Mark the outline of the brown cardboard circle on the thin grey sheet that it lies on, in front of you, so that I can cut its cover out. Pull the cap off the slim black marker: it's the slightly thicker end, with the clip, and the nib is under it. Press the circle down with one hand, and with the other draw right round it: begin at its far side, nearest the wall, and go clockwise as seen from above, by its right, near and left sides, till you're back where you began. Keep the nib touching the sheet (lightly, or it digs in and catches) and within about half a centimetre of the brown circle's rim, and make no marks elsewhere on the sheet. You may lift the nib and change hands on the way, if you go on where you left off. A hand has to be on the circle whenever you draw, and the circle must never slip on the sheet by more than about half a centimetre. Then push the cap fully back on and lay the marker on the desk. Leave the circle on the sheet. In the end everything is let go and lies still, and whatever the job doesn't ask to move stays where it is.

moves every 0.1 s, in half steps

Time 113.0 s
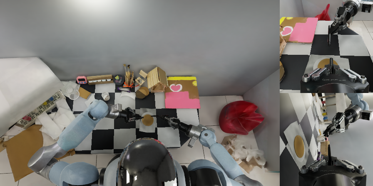C567 R533772328412507547501401517007e629723218 L506777323573569502503500400009e390734256

R527500511509492477493 L503514508502512500492
R512494521516488464493 L511522507500522500492
R496482534523482454493e543442563 L517532514500526500492
R489482541528480451493e542442573 L518540518500528500492
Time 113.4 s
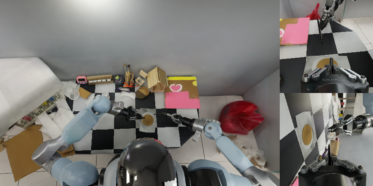C567 R536772333413527541473404504007e637714227 L508781324572568490486500401009e393735264

R478492536528478449493 L520544518500530502492
R472500531526480449493 L520544518500530502492
R467502526528480449493 L520542518500528500492
R463502520528478449493e500506554 L516544518500528500492
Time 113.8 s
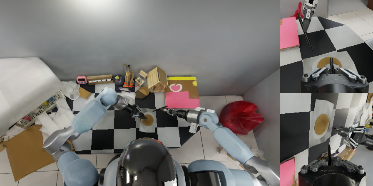C567 R531774340423552537439423481007e639712238 L513790325569568474465501406009e402736276

R457506509526478451493e496510556 L514538516500526502492e536482569
R458508501526478449493 L512530516500522502492e531474566
R453506492526480453493 L504526515500514502492
R451502488525480455493 L503522508500506502492
